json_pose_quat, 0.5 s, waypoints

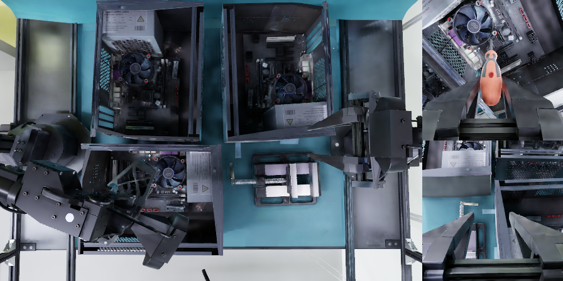R -1 -186 357, 0 71 -70, 100 0 -1, 42. L -103 160 283, -1 0 -100, -84 55 1, 22. Camera -19 14 830, 5 -2 -100, -1 -100 2
{"right": {"position": [-0.001, -0.186, 0.357], "rotation": [0.275, -0.653, -0.651, -0.272], "gripper": 0.042}, "left": {"position": [-0.103, 0.160, 0.283], "rotation": [0.003, 0.475, -0.880, -0.002], "gripper": 0.022}}

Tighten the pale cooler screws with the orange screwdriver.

{"right": {"rotation": [0.275, -0.653, -0.652, -0.271]}, "left": {"position": [-0.103, 0.161, 0.283], "rotation": [0.002, 0.758, -0.652, -0.003], "gripper": 0.000}}
